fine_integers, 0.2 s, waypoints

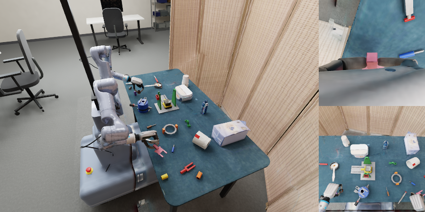R 210 -390 67, 23 -44 -87, 89 46 0, 15, tips -6 111 104, -24 128 132, -28 82 82, -48 88 81, -64 89 70. L 245 247 64, -5 -27 -96, 98 -18 0, 24, tips -17 108 105, -2 129 134, 8 89 66, 27 85 67, 45 85 61. Camera 66 -923 873, 24 73 -65, 95 -32 -1
21041,-39029,6662,13925,22853,-3683,1500,-605,11087,10445,-2403,12834,13213,-2799,8193,8199,-4786,8757,8100,-6419,8936,6990,24510,24674,6368,22664,18836,-3170,2383,-1715,10760,10499,-211,12923,13446,816,8869,6635,2724,8545,6728,4500,8468,6081

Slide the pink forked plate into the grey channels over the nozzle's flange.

21066,-39028,6765,13733,22899,-3786,0,-608,11084,10453,-2412,12990,13259,-2799,8193,8199,-4786,8757,8100,-6419,8936,6990,24663,23136,7591,24399,16913,-3290,0,-1708,10712,10586,-211,12917,13444,816,8869,6635,2725,8544,6730,4500,8468,6081
